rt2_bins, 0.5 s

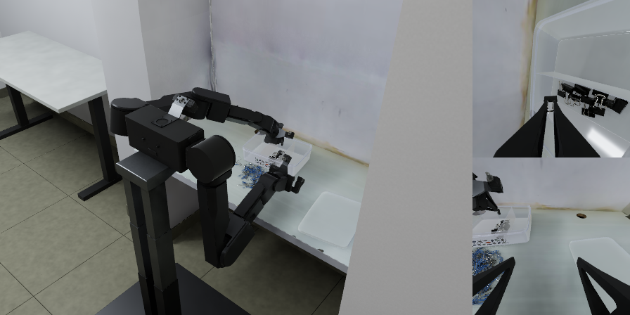R 443 -231 120, 93 0 -36, 0 -100 1, 99. L 673 -14 94, 64 -8 -76, -76 -19 -62, 10. Camera -818 -1002 1214, 63 53 -56, 65 -76 0

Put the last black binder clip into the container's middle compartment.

0 128 128 128 128 128 128 2 134 128 114 128 129 128 255
